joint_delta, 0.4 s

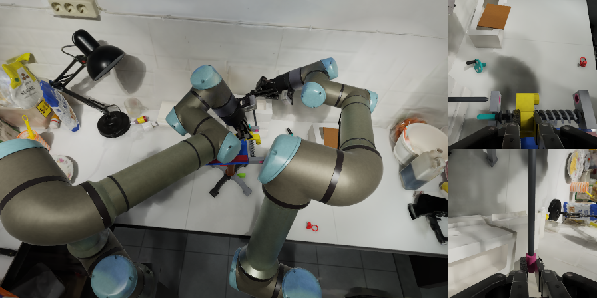R joints 72 -67 83 -101 -38 -20, 702 -128 286, 18 77 -61, -10 63 77, 12. L joints 47 -86 101 -129 -107 -142, 478 -106 304, 8 -48 -88, -99 -10 -3, 17. Camera -96 -38 1053, 56 2 -83, 6 -100 2

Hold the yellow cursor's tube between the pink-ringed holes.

R499493509497500498488 L500500500500500500483
